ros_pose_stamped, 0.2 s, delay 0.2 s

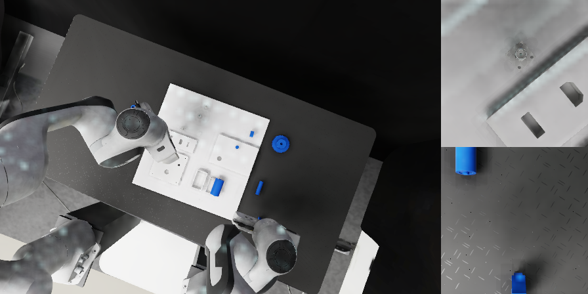R 292 -331 65, -1 0 -100, 0 -100 0, 49. L 453 79 80, 1 1 -100, -63 -77 -1, 15. Camera 448 -132 910, 4 2 -100, 35 -94 0
right_pose: {position: {x: 0.2922, y: -0.3307, z: 0.0654}, orientation: {x: 1.000, y: -0.001, z: -0.003, w: 0.000}}
right_gripper: {position: 0.0492}
left_pose: {position: {x: 0.4531, y: 0.0788, z: 0.0804}, orientation: {x: -0.941, y: 0.337, z: -0.001, w: 0.006}}
left_gripper: {position: 0.0148}

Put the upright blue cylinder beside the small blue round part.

right_pose: {position: {x: 0.2919, y: -0.3315, z: 0.0661}, orientation: {x: 1.000, y: 0.003, z: -0.002, w: -0.002}}
right_gripper: {position: 0.0502}
left_pose: {position: {x: 0.4442, y: 0.1597, z: 0.0822}, orientation: {x: -0.940, y: 0.341, z: 0.002, w: -0.003}}
left_gripper: {position: 0.0000}
